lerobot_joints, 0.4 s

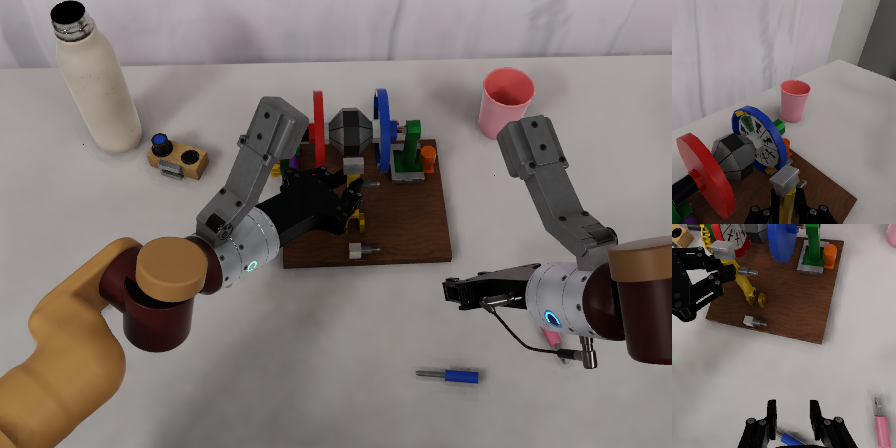R joints 66 49 -74 -107 120 37 -50, 482 -113 118, 47 29 -84, 24 -95 -19, 29. L joints -56 35 73 -76 -65 10 -8, 616 -1 114, 63 -68 -38, -72 -69 4, 13. Camera 172 42 774, 51 -3 -86, -6 -100 0
{"right_j1.pos": 66.2, "right_j2.pos": 49.4, "right_j3.pos": -74.4, "right_j4.pos": -107.1, "right_j5.pos": 120.5, "right_j6.pos": 36.9, "right_j7.pos": -50.2, "right_grip.pos": 41, "left_j1.pos": -55.9, "left_j2.pos": 35.3, "left_j3.pos": 72.9, "left_j4.pos": -75.8, "left_j5.pos": -64.9, "left_j6.pos": 9.9, "left_j7.pos": -7.9, "left_grip.pos": 19}

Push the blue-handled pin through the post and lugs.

{"right_j1.pos": 66.8, "right_j2.pos": 51.4, "right_j3.pos": -78.2, "right_j4.pos": -105.9, "right_j5.pos": 105.1, "right_j6.pos": 49.2, "right_j7.pos": -32.9, "right_grip.pos": 42, "left_j1.pos": -56.0, "left_j2.pos": 35.3, "left_j3.pos": 72.9, "left_j4.pos": -75.8, "left_j5.pos": -64.9, "left_j6.pos": 9.9, "left_j7.pos": -7.9, "left_grip.pos": 0}
